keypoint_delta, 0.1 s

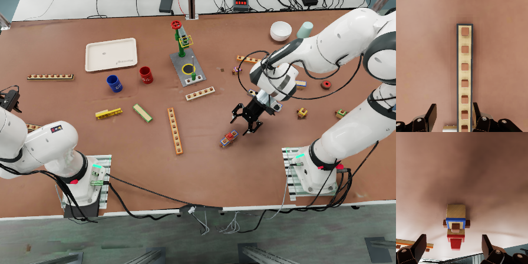R 180 966 426, -54 70 -46, 65 0 -76, 80. L -881 939 483, -7 100 -2, -15 -3 -99, 55. Camera 1030, -1 92 39, 100 1 0

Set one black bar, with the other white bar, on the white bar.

R500500500503500496497500503 L494511488499501511499498502
